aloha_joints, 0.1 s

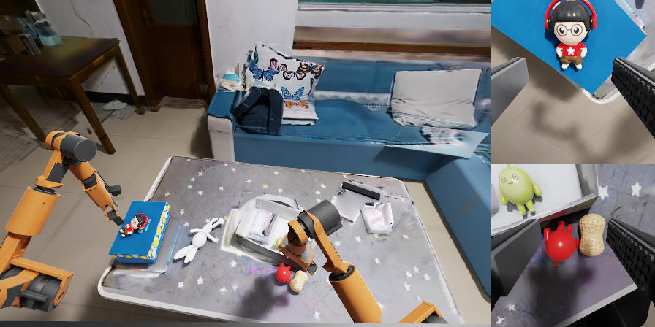R joints 121 -96 -120 -91 -4 116 67, 366 -152 123, 20 -16 -97, -64 -77 0, 57. L joints -116 -75 108 -100 -25 118 32, 487 441 204, 2 -2 -100, -82 -58 0, 71. Torso joints 30. Base. Camera 58 1 879, 71 1 -71, 1 -100 -1
[-2.027, -1.307, 1.876, -1.745, -0.440, 2.065, 0.556, 0.98, 2.116, -1.674, -2.099, -1.597, -0.065, 2.020, 1.175, 0.79, 0.030, 0.000, 0.000, 0.000]

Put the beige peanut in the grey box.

[-2.027, -1.307, 1.876, -1.745, -0.440, 2.065, 0.556, 1.00, 2.039, -1.661, -2.107, -1.656, -0.096, 2.029, 1.237, 0.72, 0.030, 0.000, 0.000, 0.000]
